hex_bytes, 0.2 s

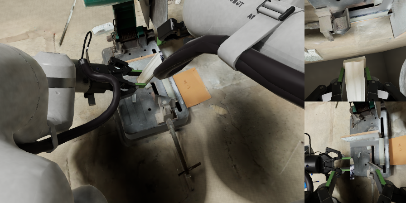R 42 442 448, -50 80 34, 86 40 31, 79. L -54 585 435, 84 48 27, -24 -13 96, 42. Camera 846, -2 86 52, 100 3 0

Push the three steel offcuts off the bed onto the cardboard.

7CB7EE8CC8027F47F81E48147FD7F780B80A7FEFB4
